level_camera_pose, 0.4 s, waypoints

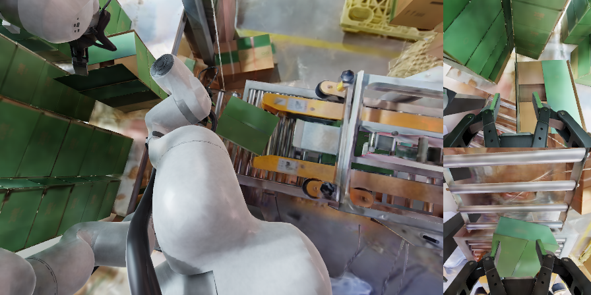R -128 716 238, 17 98 -4, 21 0 98, 70. L -455 433 310, -63 77 -10, -15 0 99, 63. Camera 833, -11 99 13, 99 11 0
R468679309517598496521500598070 L386608327437577490485500599063

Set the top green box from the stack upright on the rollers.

R467694312517598496521500598070 L383618327437577491485500599032
